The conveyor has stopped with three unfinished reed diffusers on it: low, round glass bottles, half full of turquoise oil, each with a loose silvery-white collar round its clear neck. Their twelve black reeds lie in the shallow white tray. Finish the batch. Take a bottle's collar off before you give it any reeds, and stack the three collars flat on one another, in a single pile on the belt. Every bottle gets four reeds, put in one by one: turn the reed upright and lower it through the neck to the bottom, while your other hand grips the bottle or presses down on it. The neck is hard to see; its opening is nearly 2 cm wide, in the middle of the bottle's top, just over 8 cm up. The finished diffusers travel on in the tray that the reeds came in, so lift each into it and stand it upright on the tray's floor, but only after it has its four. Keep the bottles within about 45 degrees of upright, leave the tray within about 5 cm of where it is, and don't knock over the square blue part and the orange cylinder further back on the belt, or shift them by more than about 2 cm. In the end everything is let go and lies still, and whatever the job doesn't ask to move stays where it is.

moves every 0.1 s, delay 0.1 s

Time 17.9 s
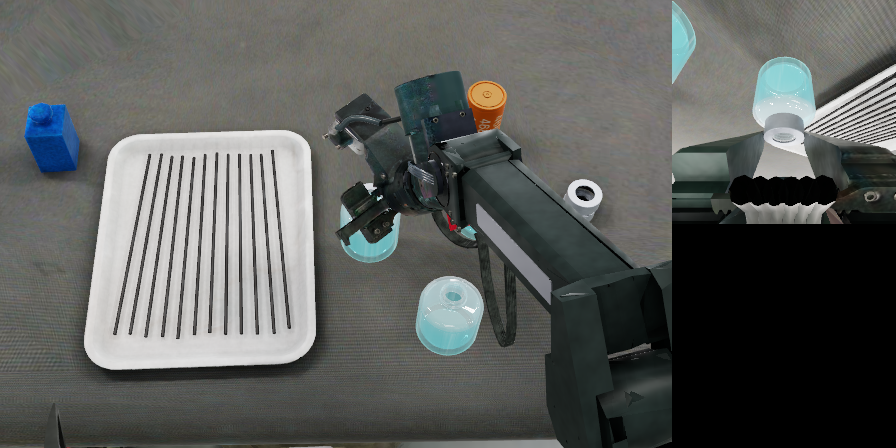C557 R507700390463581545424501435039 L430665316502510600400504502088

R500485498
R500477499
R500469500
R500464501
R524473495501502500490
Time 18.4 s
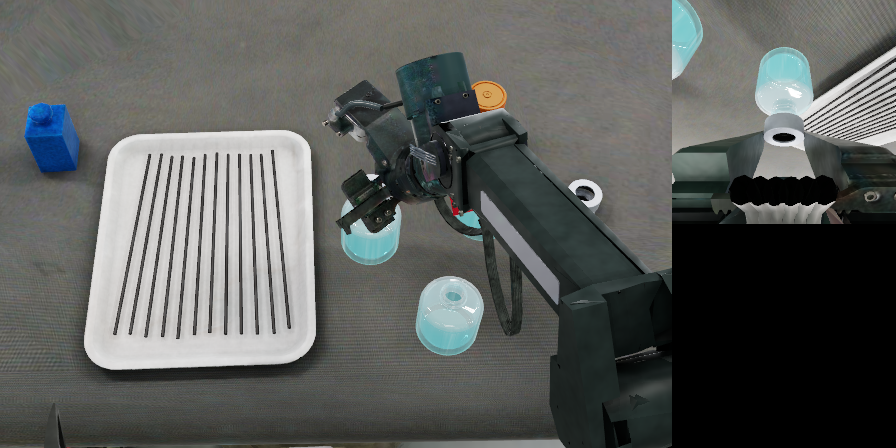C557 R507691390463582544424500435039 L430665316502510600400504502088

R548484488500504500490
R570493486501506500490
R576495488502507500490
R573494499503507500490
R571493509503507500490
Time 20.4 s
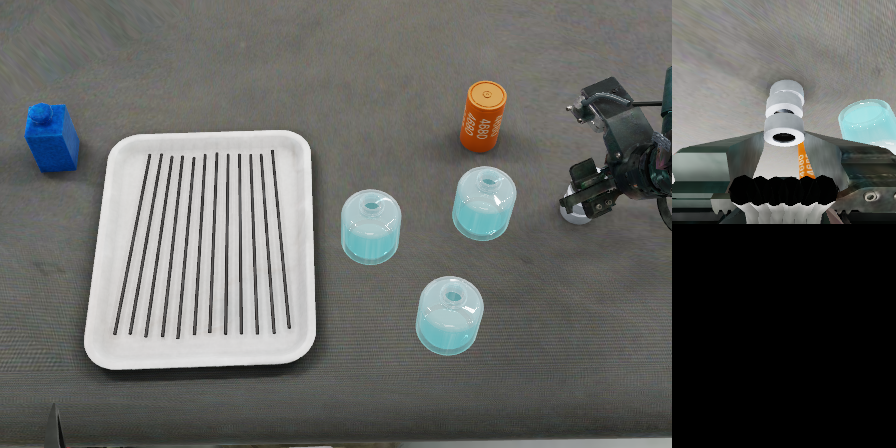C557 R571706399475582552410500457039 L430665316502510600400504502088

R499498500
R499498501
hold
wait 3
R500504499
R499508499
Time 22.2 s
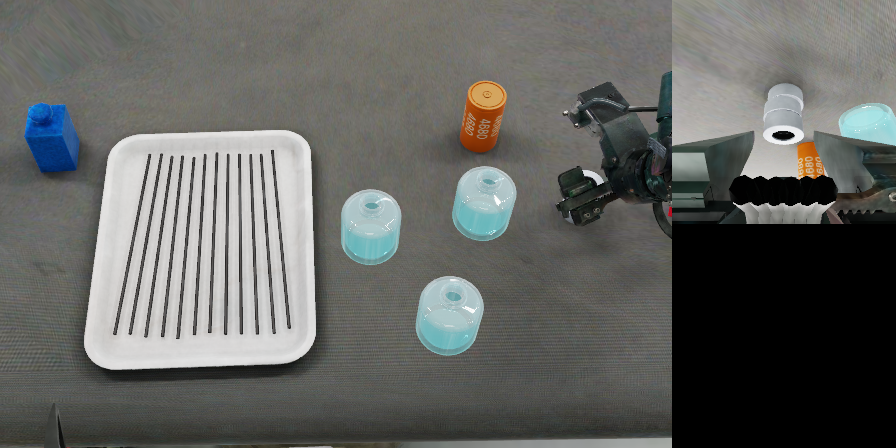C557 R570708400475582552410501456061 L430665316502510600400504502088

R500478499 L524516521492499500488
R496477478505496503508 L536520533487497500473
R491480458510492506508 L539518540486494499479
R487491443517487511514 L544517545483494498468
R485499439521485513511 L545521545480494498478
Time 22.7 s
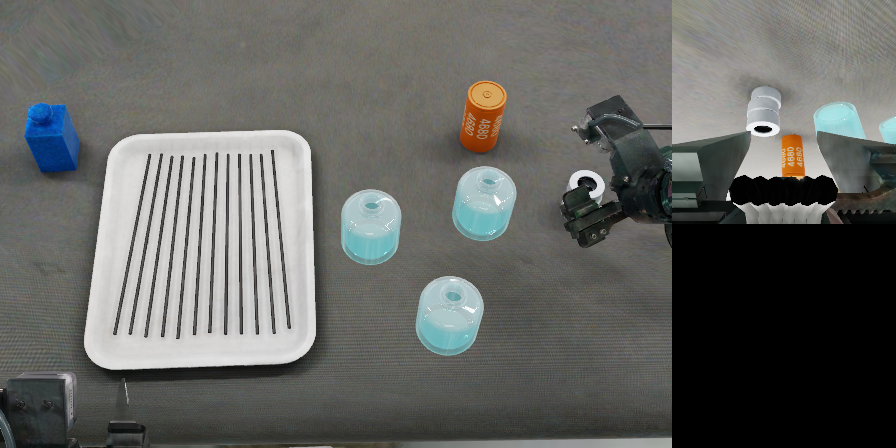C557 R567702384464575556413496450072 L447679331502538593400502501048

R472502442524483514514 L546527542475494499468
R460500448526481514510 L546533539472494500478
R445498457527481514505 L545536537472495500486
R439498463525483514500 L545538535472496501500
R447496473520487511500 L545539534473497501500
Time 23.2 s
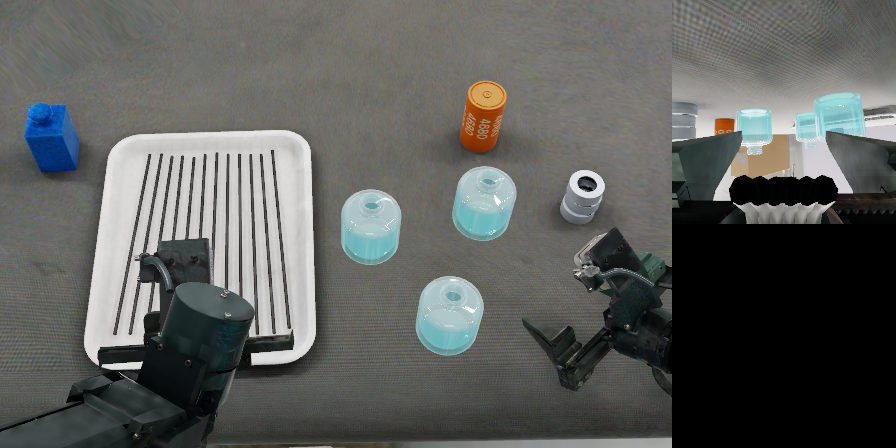C557 R548706358434542562431496428086 L470692353497571570400502493015

R457496478515491508500 L545540533475497501500
R479494490509496504500 L530542520481498501500
R492495496504499501500 L517542508487498501500
R501496500 L505527501493499501500
R501498499 L502512501497499501500
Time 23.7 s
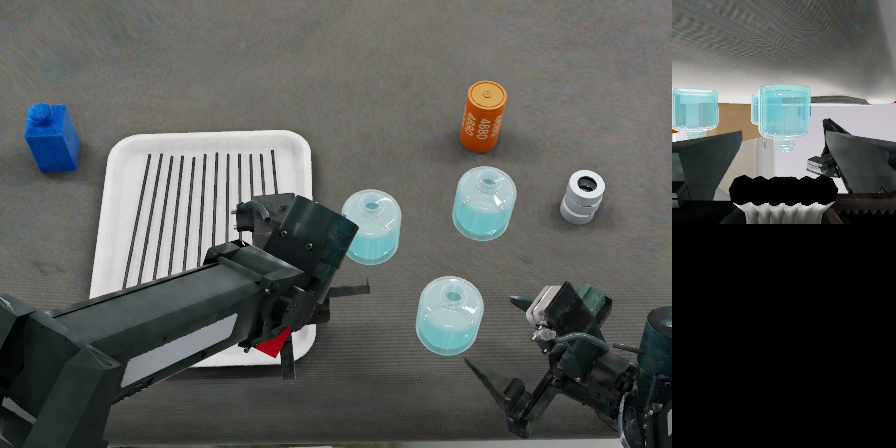C557 R537706352426529560437501422086 L483708363495587549400500491015

L500502501
L499503500
L498505499
L499505499
L499504500
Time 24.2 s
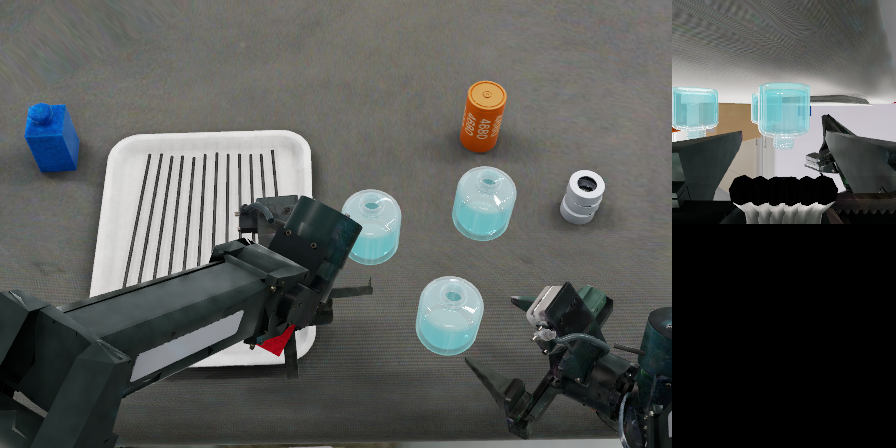C557 R537705352426529561437501422086 L483708363495587549400500490015

hold
hold
hold
hold
hold
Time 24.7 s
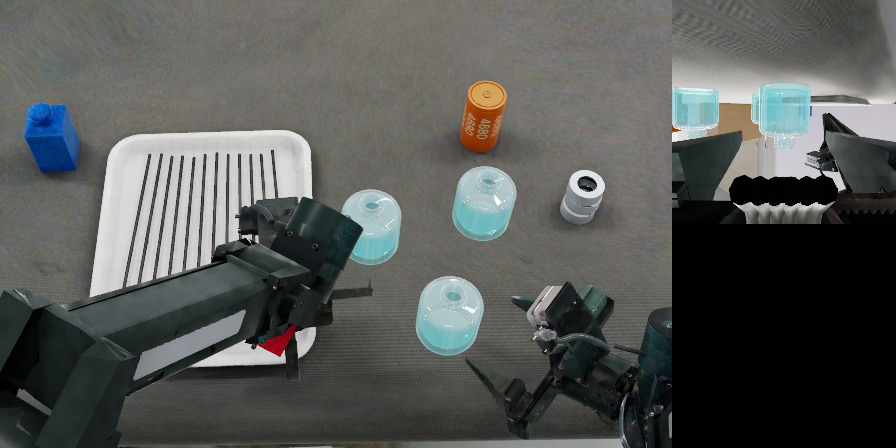C557 R537705352426529561437501423086 L483709363494587549401499490015

L501507500
L502514500
L502522500
L501525500
R487506512 L501520501
R474512523 L501513501
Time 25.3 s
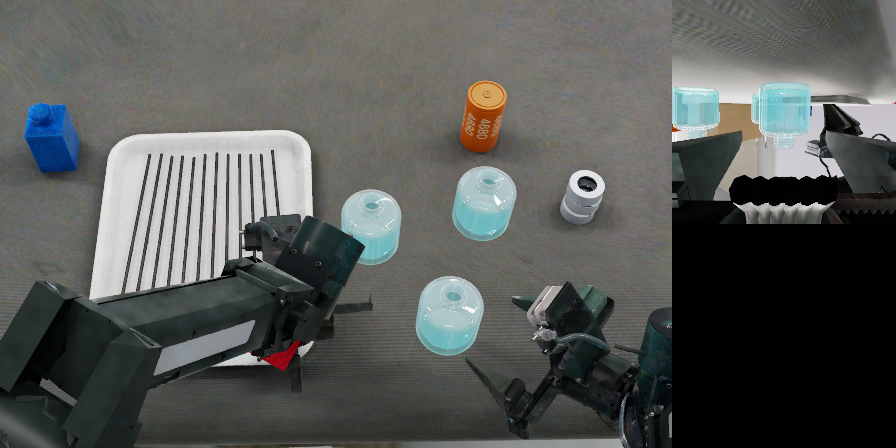C557 R536706353427529561436501423086 L484717363494587549401499490015

R470512525 L501508501
R475509521 L499508498
R489505513500501501468 L499508496499501499486
R496503504500500501468 L500508495498501499486
R500502500500500500481 L499508494497501500500
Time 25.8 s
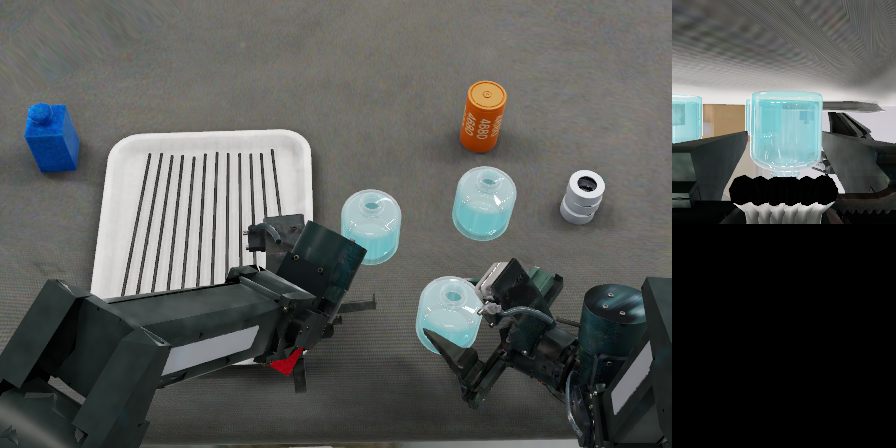C557 R526709361426529561437501422068 L485717365495585553401501489002

R500502500500500500488 L499507494497501500500
R500502500500500500488 L499507494497501500500
R500502500500500500488 L499506494497501500500
R495489495 L499498495497501500499
R490477490 L499490495497501500499
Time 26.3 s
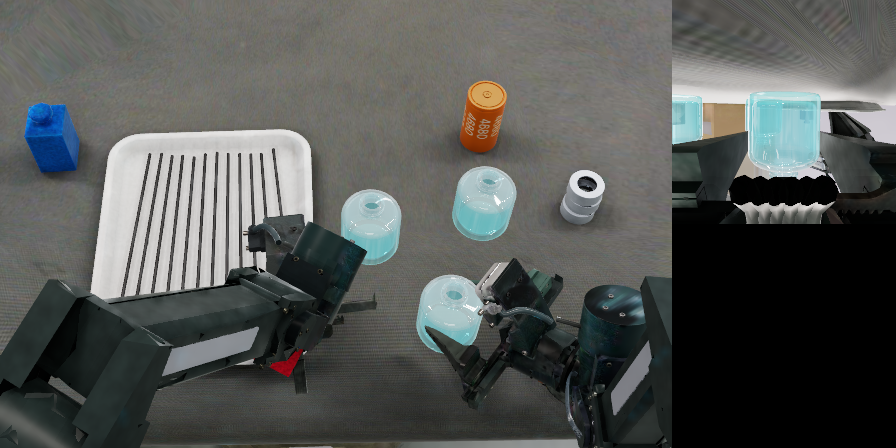C557 R526709360427530561436501423068 L485717365495585552401501490002

R475481477 L501470488493494493499
R464492467501498501490 L505450484492487485499
R468506470 L510430483490477476499
R477507481503498501490 L512422483488470470499
R492507496504501501490 L515420480484468468499
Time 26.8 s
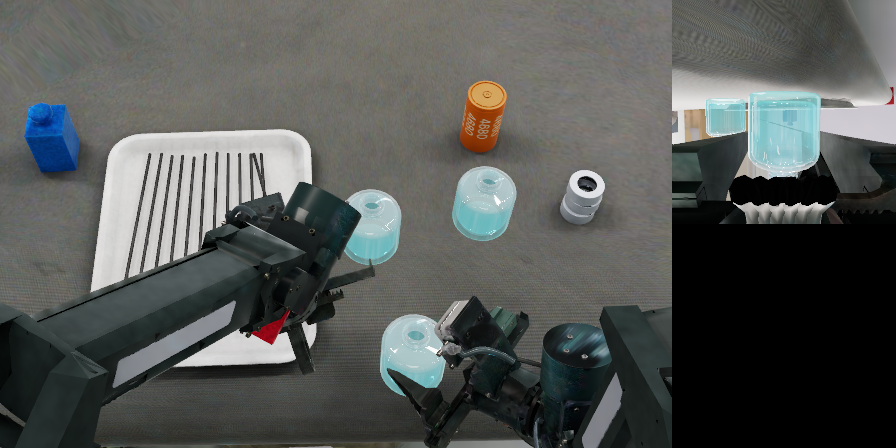C557 R514709347425531559438499421068 L487696358507592539409521465002

R497507500503500501490 L517421478483469468499
R499505501 L523424477481470468499
R500504499 L527424478480470468499
R501505498 L533428479479470467499
R500505498 L535431480479470467499
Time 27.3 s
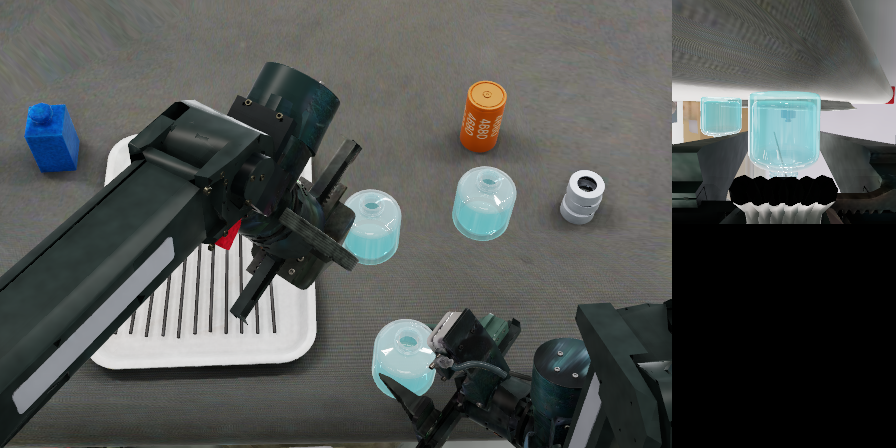C557 R513709348425527560438502421068 L499661350539589524455541421002

R501505498 L538438484478471468499
R501505498 L538444487477472468499
R501504498 L534455493476471469499
R500504498 L530464499476470469499
R500504498 L520472504481473474499
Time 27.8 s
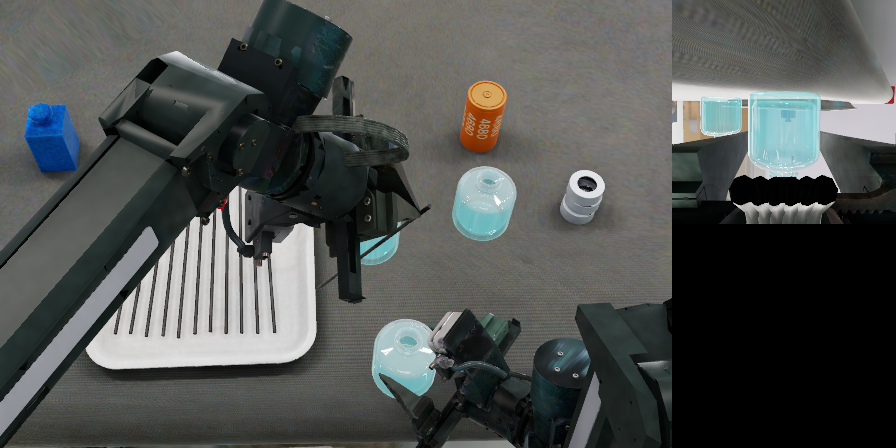C557 R513709348424527560438502421068 L515641346567571521513516402002

R500503498 L513478507486478479499
R500503498 L506484505493487487499
R500503498 L503487502498495493499
R500503498 L502488500501499496499
R500503498 L501489499502500497499
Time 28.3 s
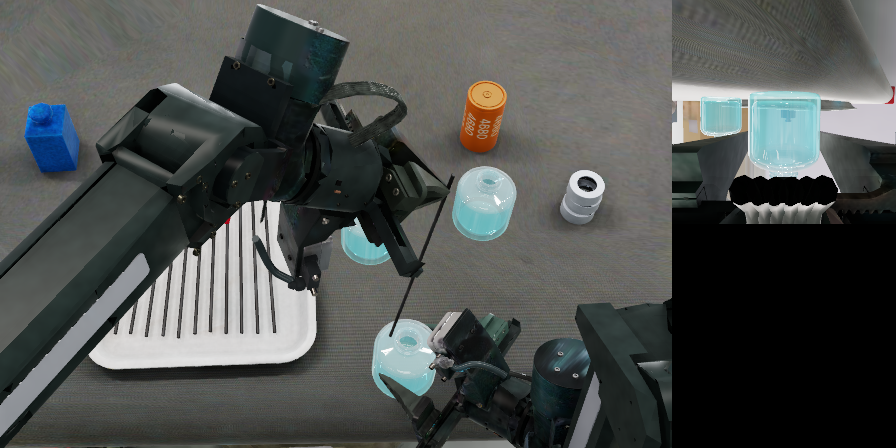C557 R513709348424527560438502421068 L518638348574562526534500406002

R500503498 L501490499502500498499
R500503498 L501490499
R500503499 L501492499
R500503498 L500495499
R500503498 L500498500
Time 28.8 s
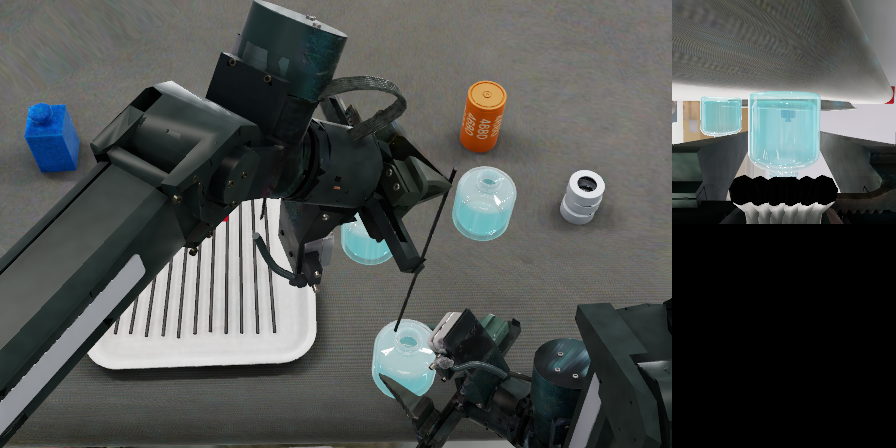C557 R513709348424527560438502421068 L519635348575561527534501406002

R500503499
R500503499
R500503498
R500503499
R500503499
R500503498 L507505500
R500503498 L515511501
R500503499 L512514501
R500503499 L504515501
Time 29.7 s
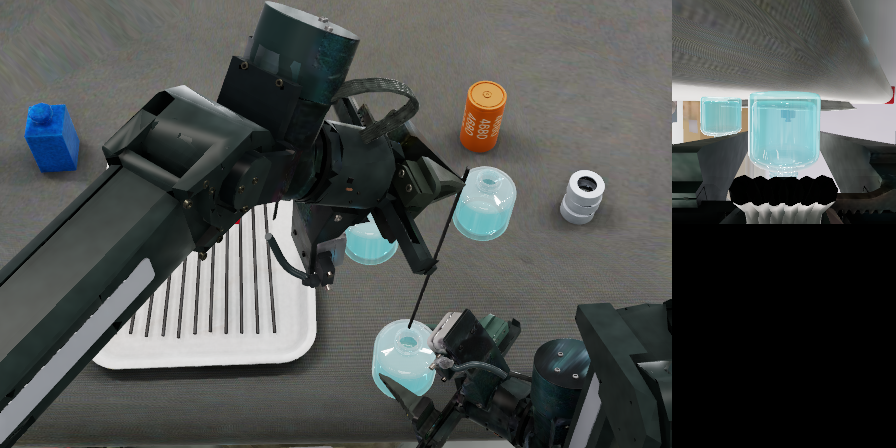C557 R513709348424527560438502421068 L523637347576560527533501405002

R500503499 L499514502
R500503499 L498515503
R500503499 L497520502
R500503499 L496524501
R500503499 L496529502
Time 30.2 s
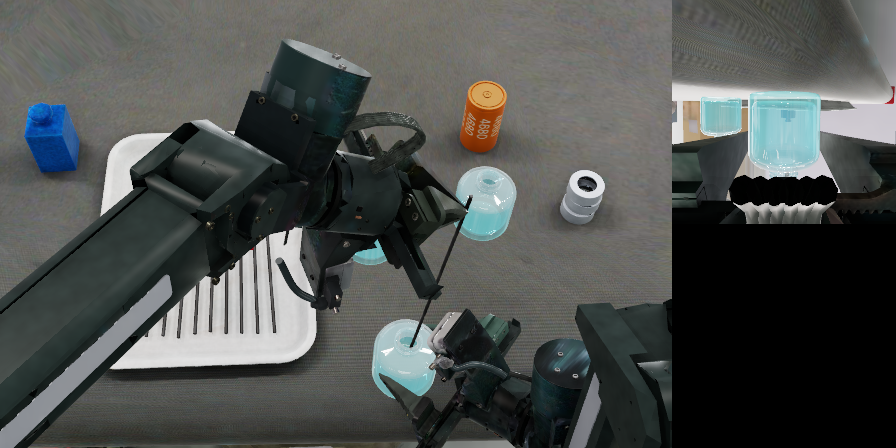C557 R513709348424527560438502421068 L522646347575561526533500406002

R500503499 L496532502
R500503499 L496529502
R500503499 L497524501
R500503498 L498515501
R500503498 L499510501
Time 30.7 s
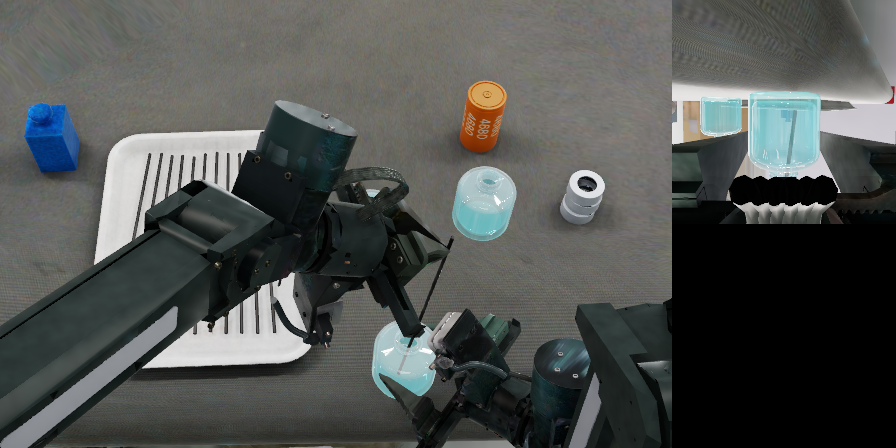C557 R513709348424527560438502421068 L520659347575561527534500406002

R500503499 L499504501501500499514
R500503499 L499502500501500500512
R500503499 L499502500500500501509
R500503499
R500503499
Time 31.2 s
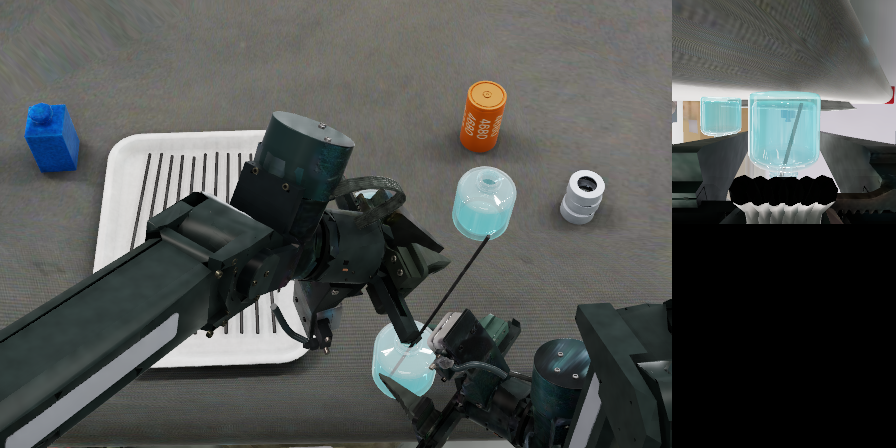C557 R513709348424527560438502421068 L520660347575560527534500406013

R500503499
R500503499 L487503498504505505500
R500503499 L475504496507510510500
R500503499 L467509498512519519500
R500503499 L468513499516527525500
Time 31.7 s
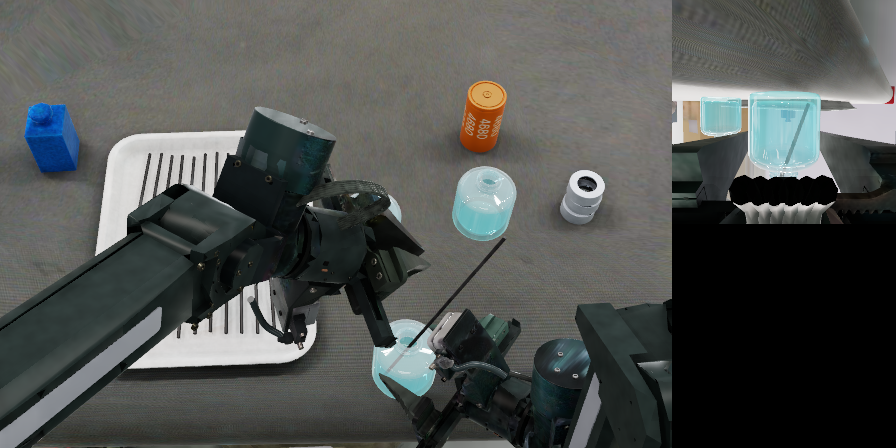C557 R513709348424527560438502421068 L513661347571566524523511403013

R500503499 L469522502519531529500
R500503499 L467531504519531532500
R500503499 L467535508519531532500
R500503498 L467535511519532531500
R500503499 L468538514519532531500
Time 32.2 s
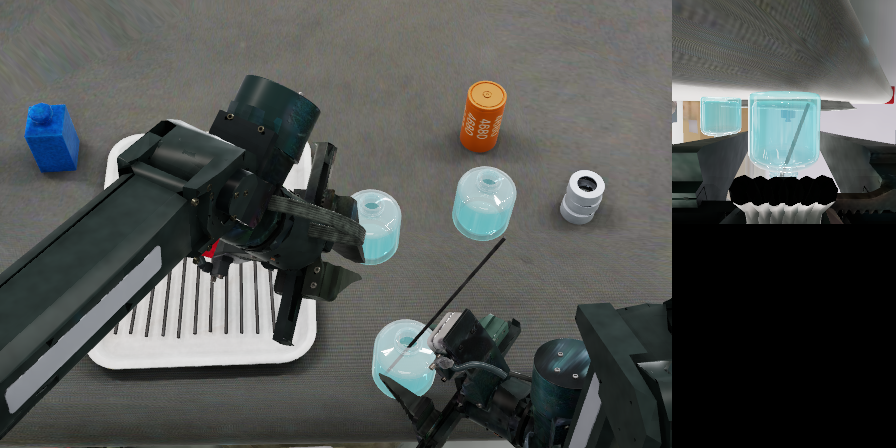C557 R513709348424527560438502421068 L500672350545587517465535413013

R500503499 L469539516520531531500
R500503499 L471541517520531531500
R500503499 L473541519521531531500
R500503499 L476543520521531531500
R500503499 L480542520521531531500
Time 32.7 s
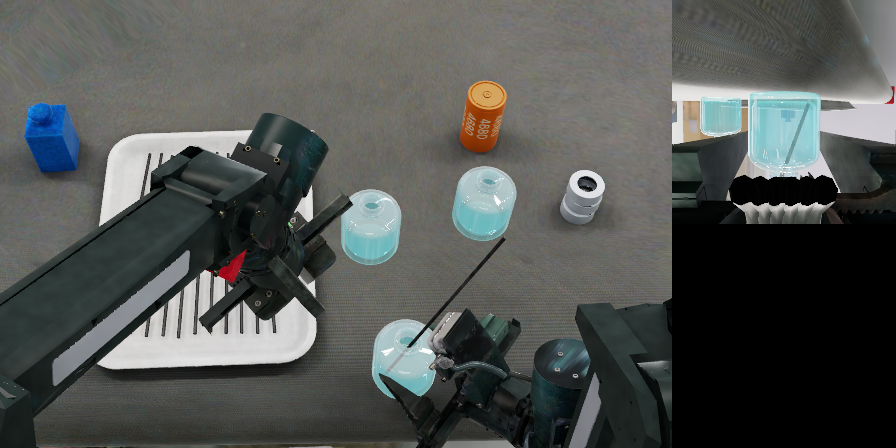C557 R513709348424527560438502421068 L486690356513595530416526453013

R500503499 L484542519521531530500
R500503499 L486541518521531530500
R500503499 L491540515514520519500
R500503499 L494539512507509509500
R500503499 L498524508503502502500
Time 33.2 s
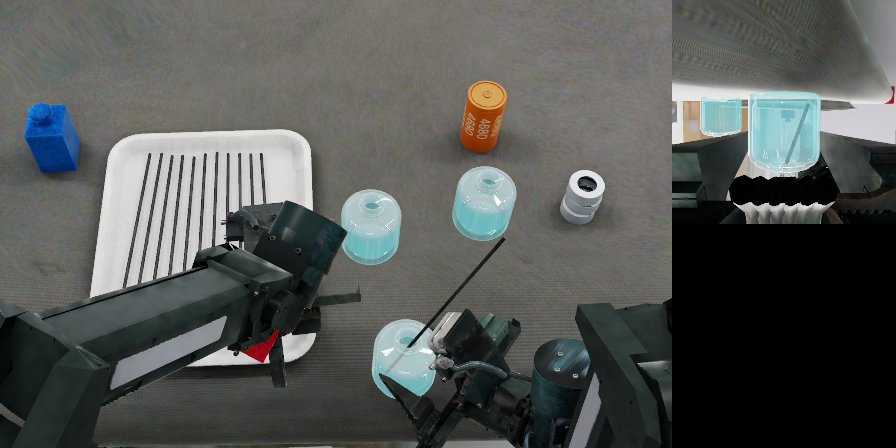C557 R513709348424527560438502421068 L481711361497588548400500492013

R500503499 L498509505
R500503499 L499500504
R500503499 L498500502
R500503499 L498500502
R500503499 L498501501
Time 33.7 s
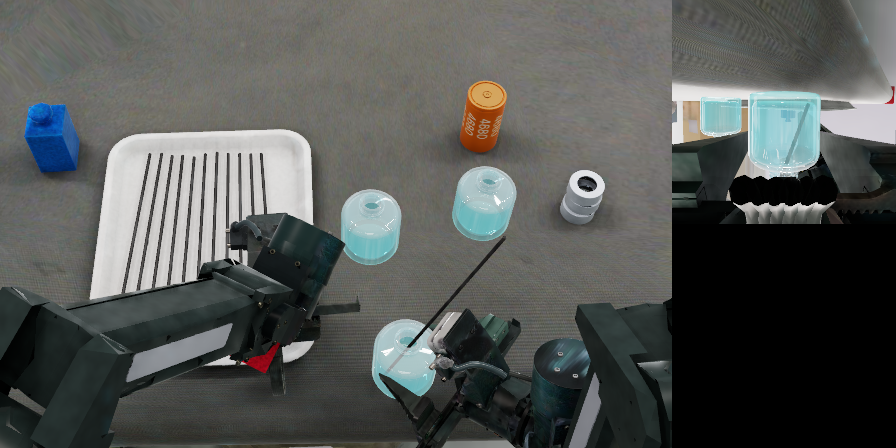C557 R513709348424527560438502421068 L481713362497587549400500492013

R500503499 L498501501
R500503499
R500503499
R500503499
R500503499
R500503499 L499509500
R500503499 L499518500
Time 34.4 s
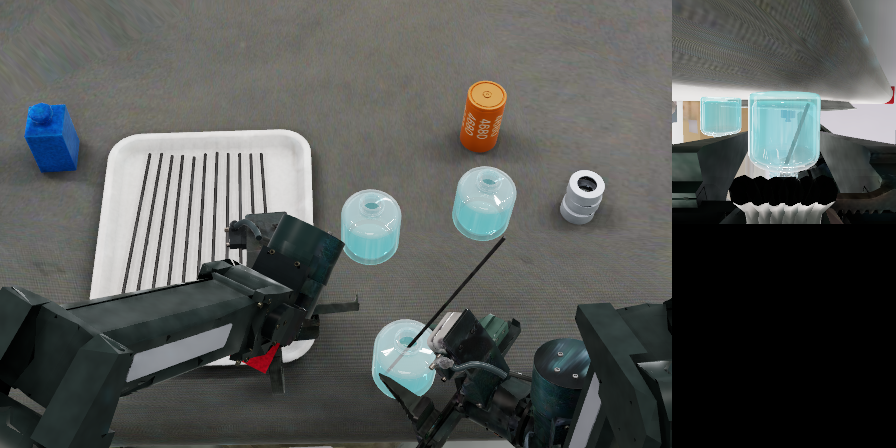C557 R513709348424527560438502421068 L480714362496587550400500492013

R500503499 L499518500
R500503499 L500513500
R500503499 L500508500
R500503499 L499507498
R500503499 L499507496498500500487
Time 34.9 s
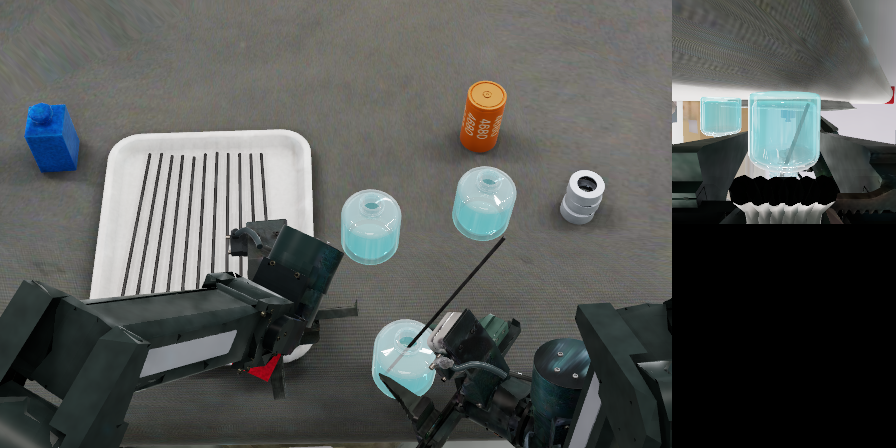C557 R513709348424527560438502421068 L480717364496585552400500491013

R500503499 L499507495497500500487
R500503499 L499508494497500500500
R500503499 L499508494497500501500
R500503499 L499507495
R500503499 L500506495
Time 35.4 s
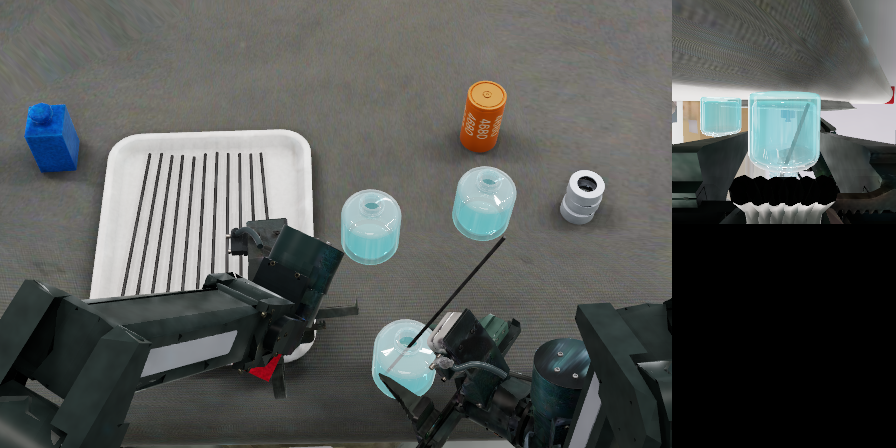C557 R513709348424527560438502421068 L480717364495585552400500491002

R500503499 L500498495
R500503499 L500490495
R500503499 L501469488493493492499
R500503499 L505448485491485484499
R500503499 L511428484488476475499
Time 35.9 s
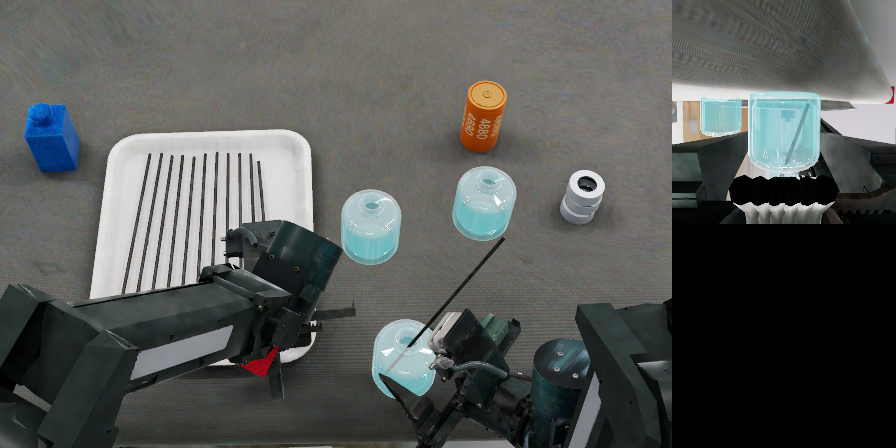C557 R513709348424527560438502421068 L480710359498590544402506484002

R500503499 L513421483486470470499
R500503498 L516420479483468468499
R500503499 L519421478481468468499
R500503499 L526422479480468468499
R500503499 L531423480479469467499
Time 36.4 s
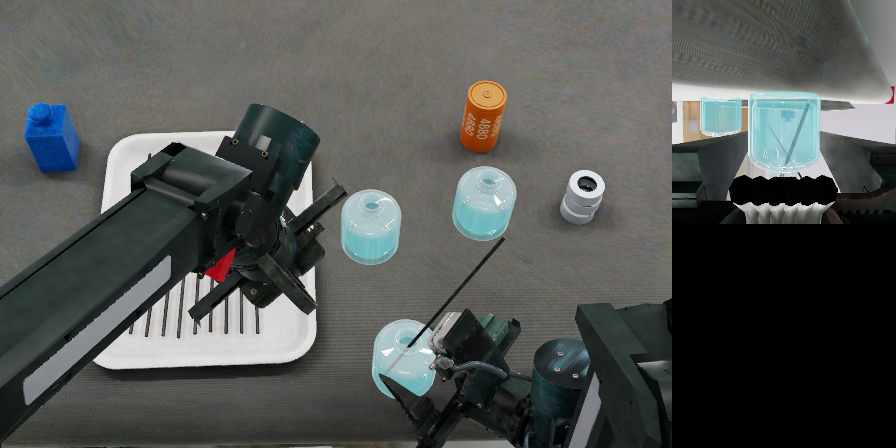C557 R513709348424527560438502421068 L490673353526593528433538436002

R500503499 L535428482477469467499
R500503499 L539431483476470467499
R500503499 L541442488475470469499
R500503499 L542450490474471469499
R500503499 L537461496473470469499
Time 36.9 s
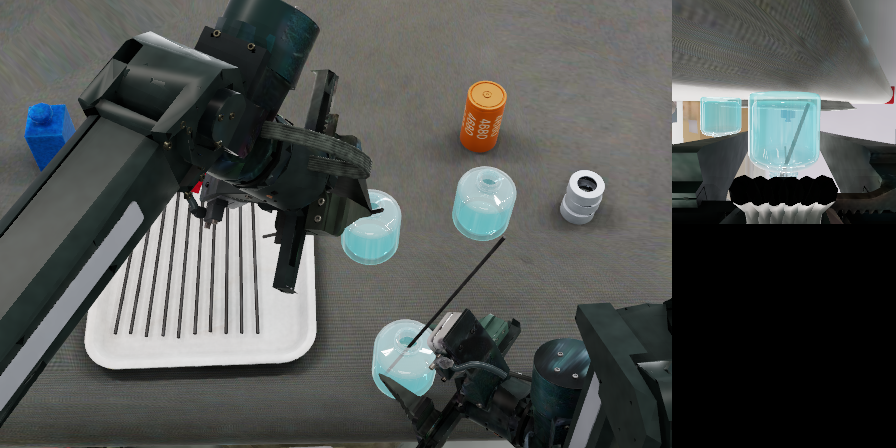C557 R513709348424527560438502421068 L507644349559579519491529405002

R500503499 L533467502474469470499
R500503499 L523475506479473475499
R500503499 L514479506484478478499
R500503499 L507484504492487486499
R500503499 L504486502498495493499
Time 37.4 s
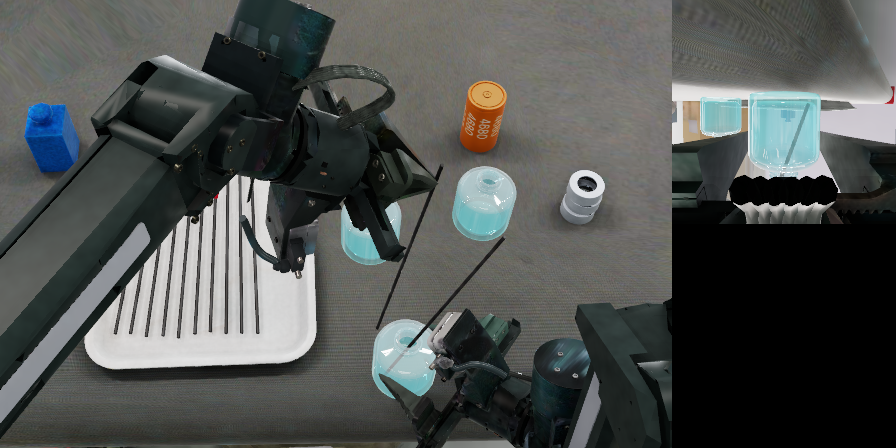C557 R513709348424527560439502421068 L517638351575562524533496406002

R500503499 L502488499501499497499
R500503499 L501490498
R500503499 L500491498
R500503499 L500491498
R500503499 L500493499
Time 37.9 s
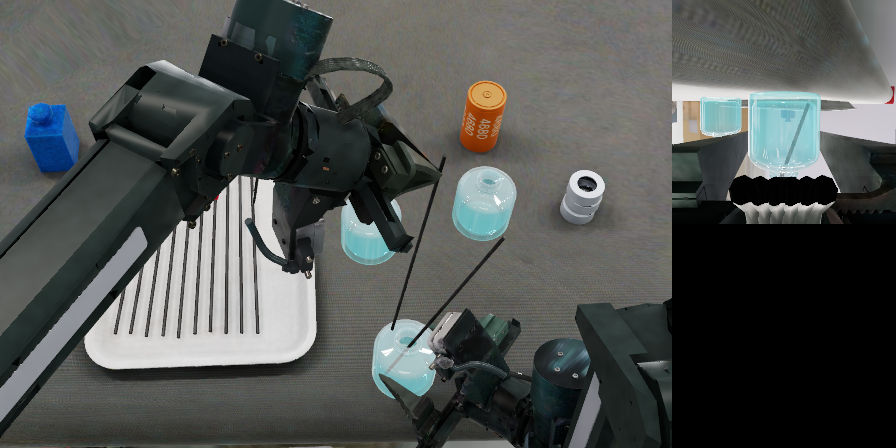C557 R513709348424527560439502421068 L517636352576561525534496406002

R500503499 L501495499
R500503499 L501497500
R500503499 L500498500
R500503499
R500503499
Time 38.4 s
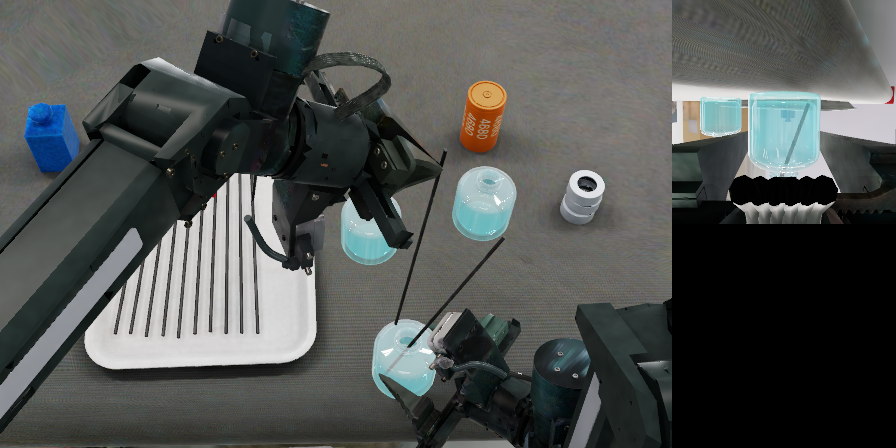C557 R513709348424527559439502421068 L517635352576560525534496406002

R500503499
R500503499 L508506499
R500503499 L515511498
R500503499 L512512499
R500503499 L504513501
R500503499 L500515502
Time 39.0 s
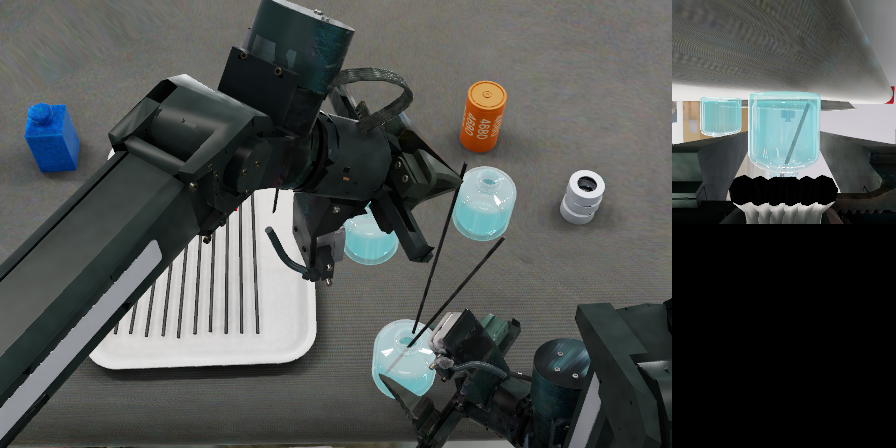C557 R513709348424527559439502421068 L521638350577559524533496406002

R500503499 L498515503
R500503499 L497518502
R500503499 L497522502
R500503499 L497529501
R500503499 L497533501
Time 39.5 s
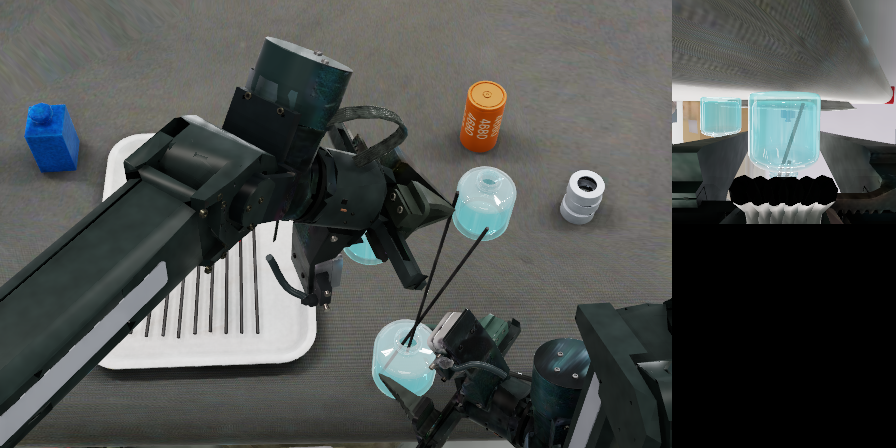C557 R513709348424527559439502421068 L520649349576560524533495406002

R500503499 L497529501
R500503499 L498523502
R500503499 L499514501
R500503499 L499509501
R500503499 L499504501501500499514
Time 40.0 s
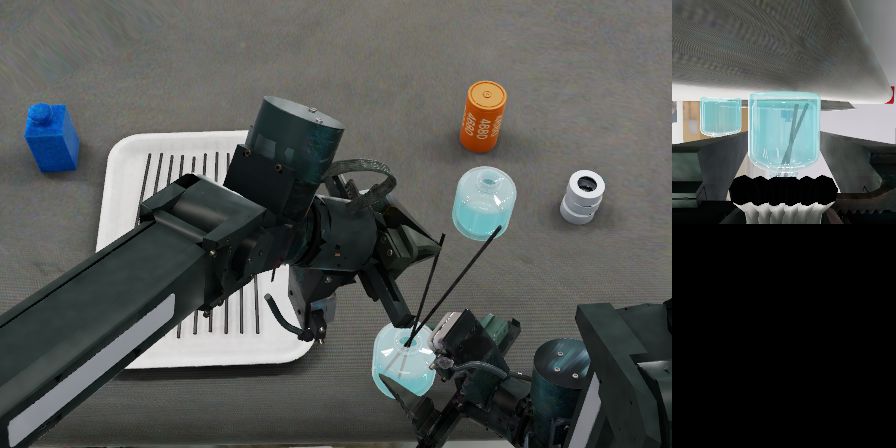C557 R513709348424527559439502421068 L519660349576560524534495406002

R500503499 L499501501501500500512
R500503499 L500501501500500500509
R500503499
R500503499
R500503499
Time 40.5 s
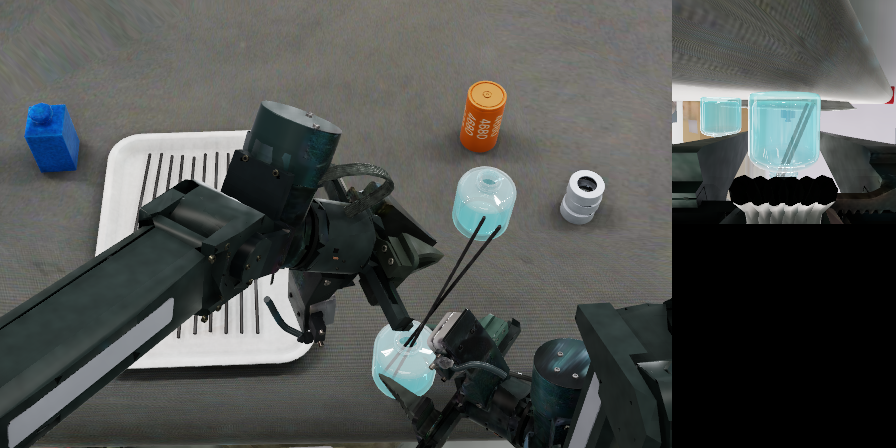C557 R513709348424527559439502421068 L519661349577559525534495406013

R500503499 L487502499504505505500
R500503499 L474503497508511510500
R500503499 L466509498514520519500
R500503499 L466513499518527525500
R500503499 L466523501520532530500
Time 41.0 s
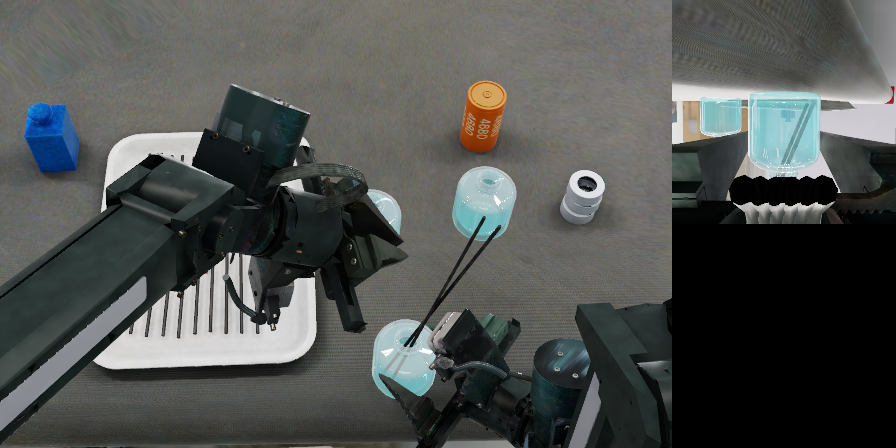C557 R513709348424527559439502421068 L509661350570569520513514402013

R500503499 L464532502520532532500
R500503499 L463535505520532532500
R500503499 L464535509521533531500
R500503499 L465538512521533531500
R500503499 L466539514521533532500
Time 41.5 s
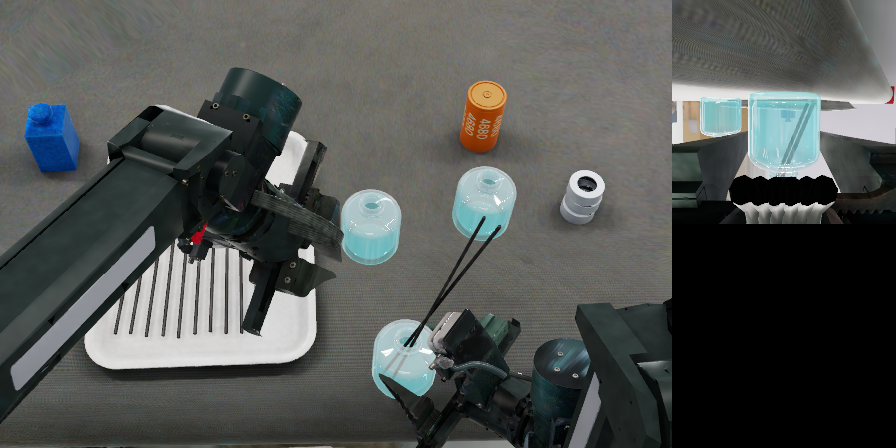C557 R513709348424527559439502421068 L494675352540590516455535418013

R500503499 L468541515521532532500
R500503499 L470542517522533531500
R500503499 L473542518522533531500
R500503499 L477541518523533531500
R500503499 L481541517523533530500
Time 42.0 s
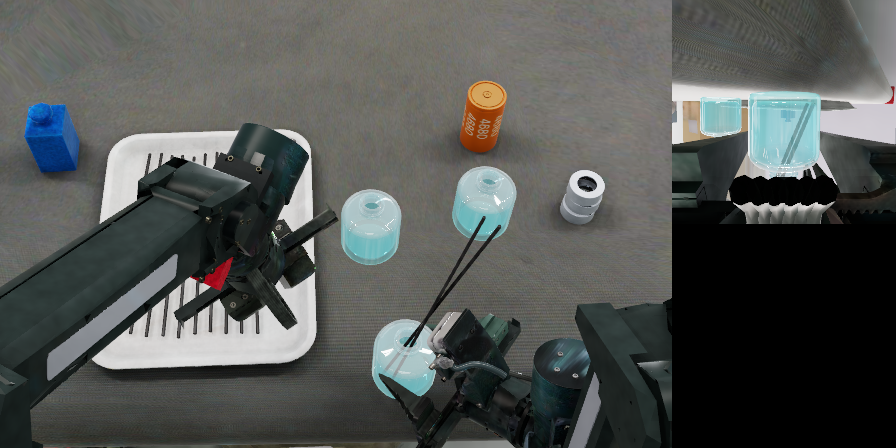C557 R513709348424527559439502421068 L480695358508594533409521463013

R500503499 L484540517523532530500
R500503499 L489539515515520520500
R500503499 L493539512508509510500
R500503499 L496524508503503503500
R500503499 L497509504
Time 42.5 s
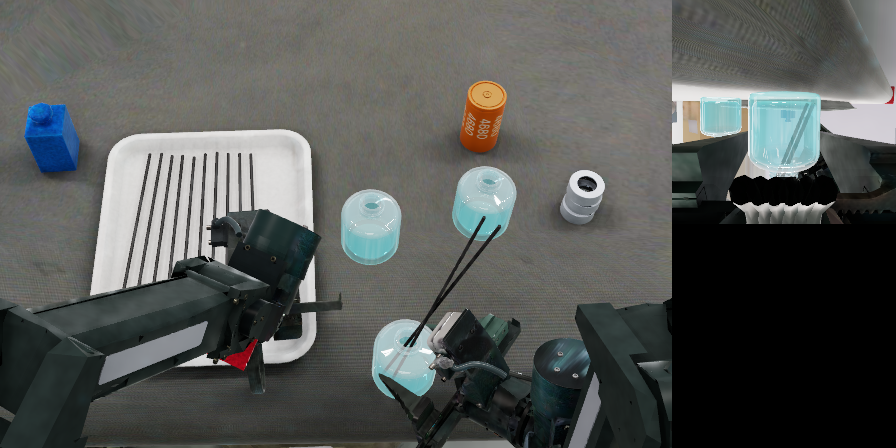C557 R513709348424527559439502421068 L476713361497588548400500493013

R500503499 L498499503
R500503499 L499499502
R500503499
R500503499
R500503499
R500503499
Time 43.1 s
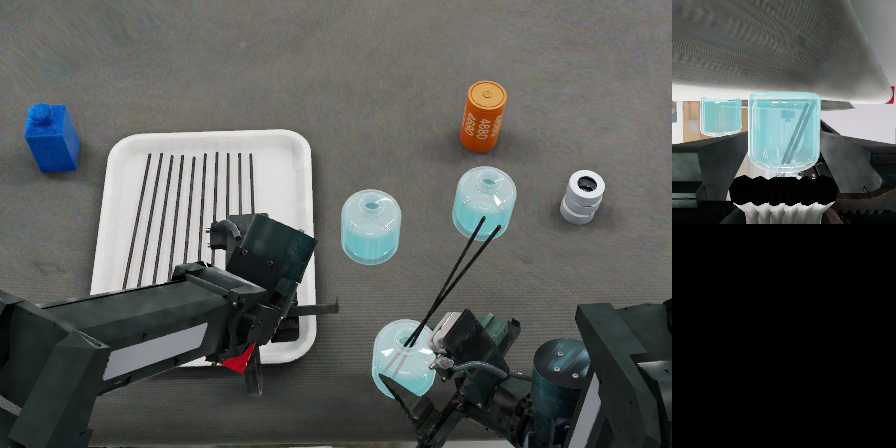C557 R513709348424527559439502421068 L476713362497587549400500494013

R500503499
R500503499
R500503499
R500503498 L499509500
R500503499 L499518500
R500503499 L499520499
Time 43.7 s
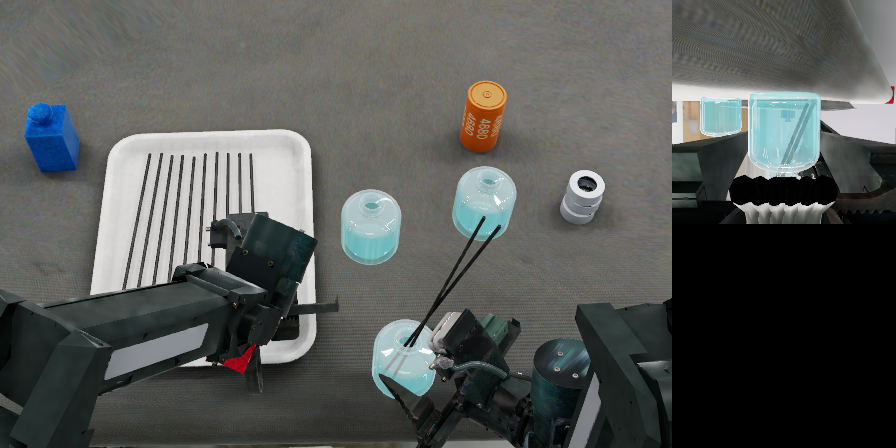C557 R513709348424527559439502421068 L476715362497587550400500494013

R500503499 L499516498
R500503499 L500508500
R500503499 L499508497
R500503499 L498508495498500500487
R500503499 L498508495498500500487
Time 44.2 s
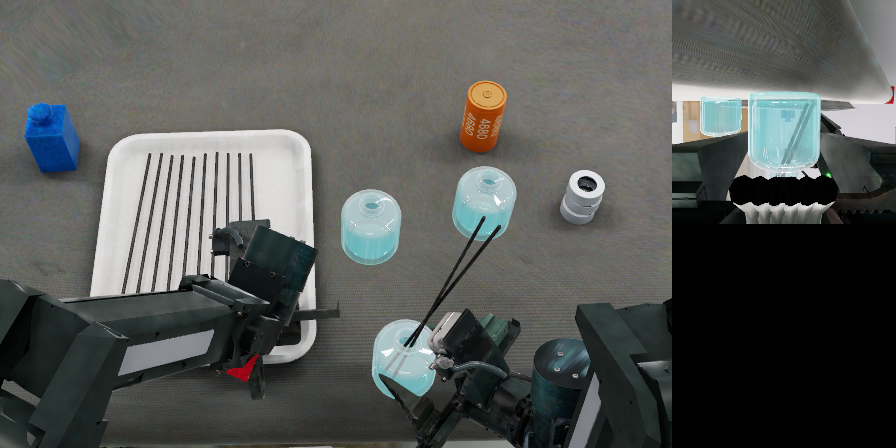C557 R513709348424527559439502421068 L476717364497585552400500493005

R500503499 L499508494
R500503499 L498508494497500501500
R500503499 L498507494497500501500
R500503499 L498507494497500501500
R500503499 L499499495
R500503499 L499490495
R500503499 L501468494493493493499
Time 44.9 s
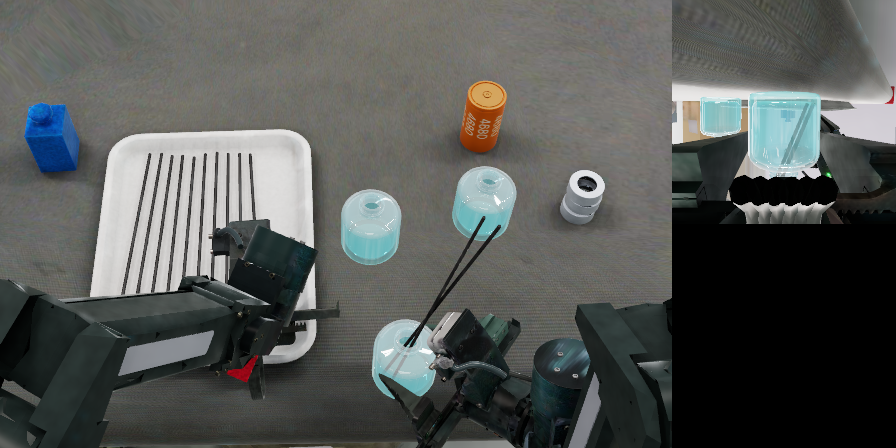C557 R513709348424527559439502421068 L475717363496586551400499493002

R500503499 L505446495490486485499
R500503499 L511426496487477476499
R500503499 L513421492483471472499
R500503499 L517424484479469470499
R500503499 L522425481478469470499
